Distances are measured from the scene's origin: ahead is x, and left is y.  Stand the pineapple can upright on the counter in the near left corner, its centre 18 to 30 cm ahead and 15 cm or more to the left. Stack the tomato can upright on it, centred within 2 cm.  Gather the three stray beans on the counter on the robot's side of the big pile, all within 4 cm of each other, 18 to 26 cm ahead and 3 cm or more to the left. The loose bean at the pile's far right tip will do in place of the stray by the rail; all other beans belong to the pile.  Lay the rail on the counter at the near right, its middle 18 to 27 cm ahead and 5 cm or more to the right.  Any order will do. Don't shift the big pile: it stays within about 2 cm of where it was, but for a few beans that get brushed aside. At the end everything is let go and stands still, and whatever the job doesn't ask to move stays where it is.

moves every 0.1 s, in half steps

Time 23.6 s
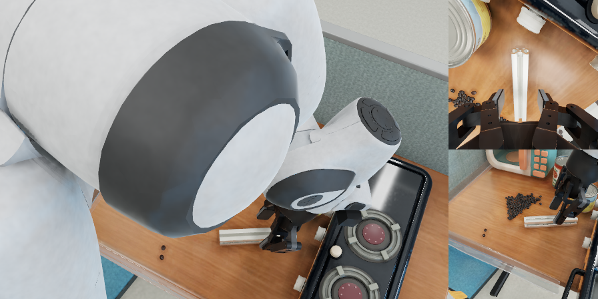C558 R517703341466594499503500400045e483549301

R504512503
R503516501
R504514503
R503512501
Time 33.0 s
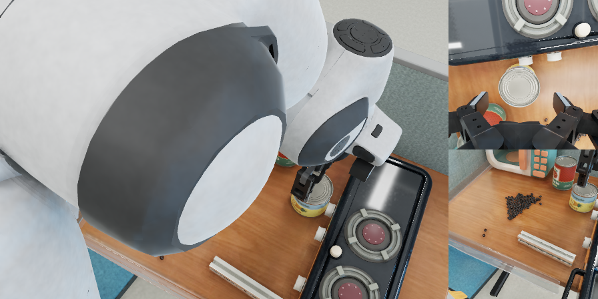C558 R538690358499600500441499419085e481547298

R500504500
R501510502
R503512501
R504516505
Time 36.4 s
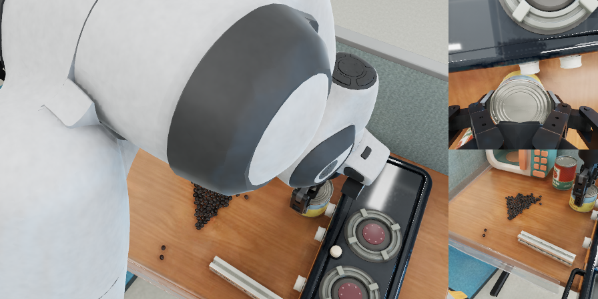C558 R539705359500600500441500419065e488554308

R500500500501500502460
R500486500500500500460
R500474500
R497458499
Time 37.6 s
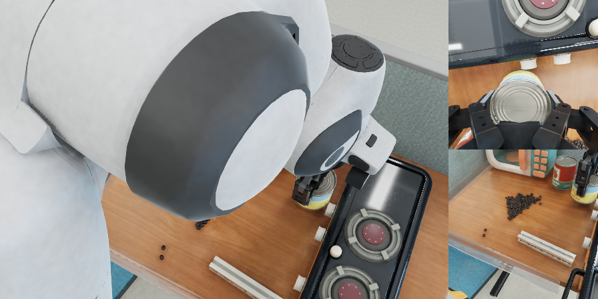C558 R539697359500600500441500419064e484550303

R477498498
R452500497
R430500498
R428500499
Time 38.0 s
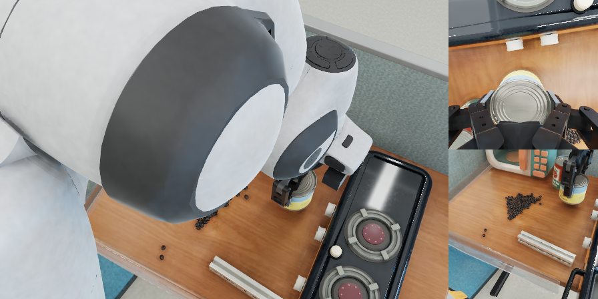C558 R529697358500600500441500419064e480548301

R431498496
R431498496
R429498497
R428500499
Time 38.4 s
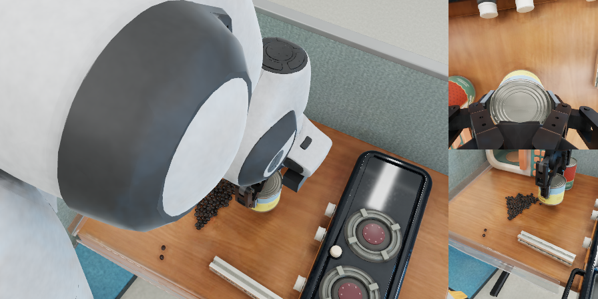C558 R514697358500600500441500419064e475546298

R429500497
R429500497
R429500497
R430500498
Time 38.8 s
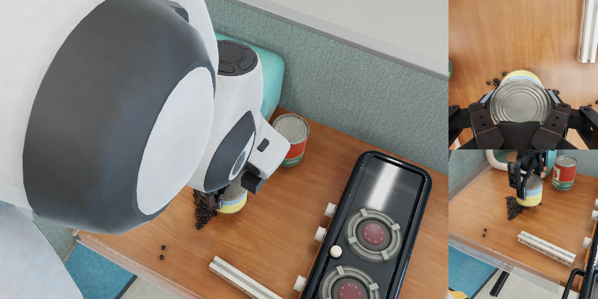C558 R499697357500600500441500419064e471544295

R430498498
R430498498
R430498498
R429500497
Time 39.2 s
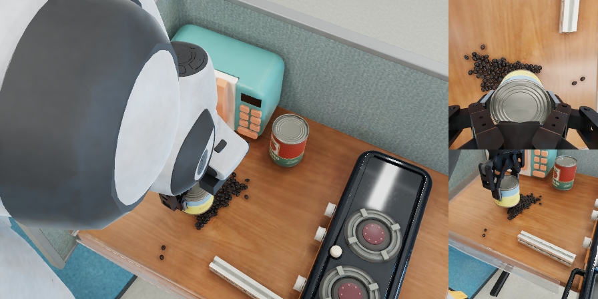C558 R485697357500600500441500419064e466543293

R429500497
R429500497
R428500499
R431500500
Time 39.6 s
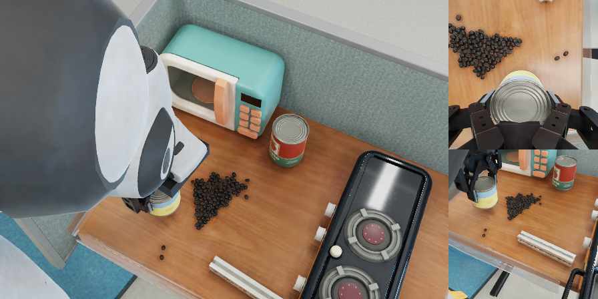C558 R470697356501600500441500419064e462543292

R458498500
R466502499
R468506498
R456510497
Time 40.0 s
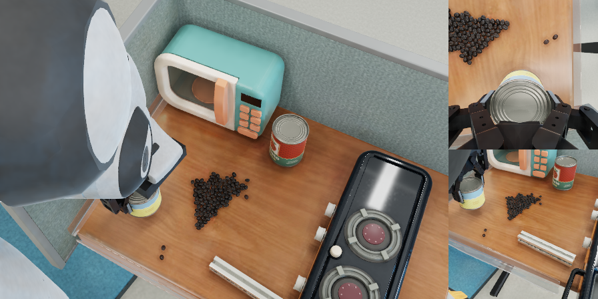C558 R462698356501600500441500419064e461543292

R470508499
R491514500
R496520502
R495524503
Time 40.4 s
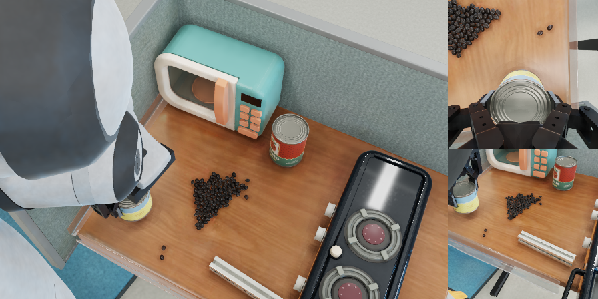C558 R459701356500600500441500419064e460544295

R495518504
R497512504
R496514502
R496516502
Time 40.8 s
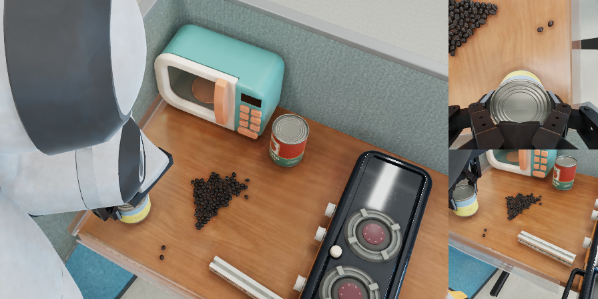C558 R458703356500600500441500419064e462545299

R497514504
R499506503
hold
R499502503501500502521
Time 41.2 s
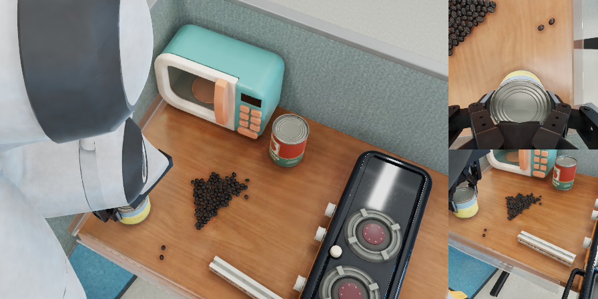C558 R458705356500600500441500419064e462546301

R499500503501500502521
R500502500498500501521
R501502497498500501513
hold
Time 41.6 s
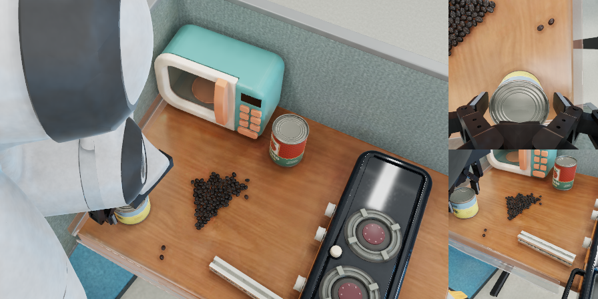C558 R458705356500600500441500419085e462546301

hold
hold
hold
hold
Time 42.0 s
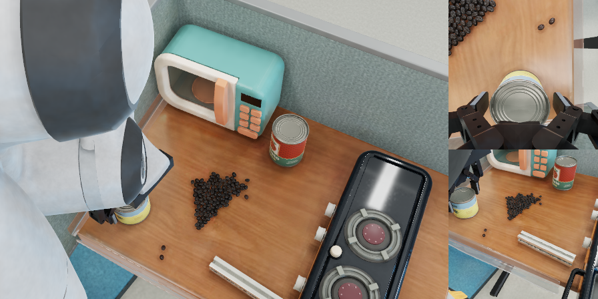C558 R458705356500600500441499419085e462546301

hold
R500476500
R500452500
R516434501
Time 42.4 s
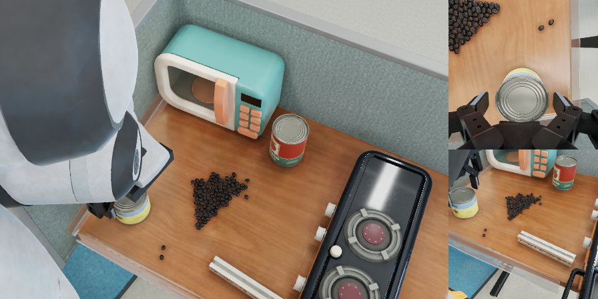C558 R458699357499600500441500419085e460544295

R533438499
R555466504
R566486508
R568496511
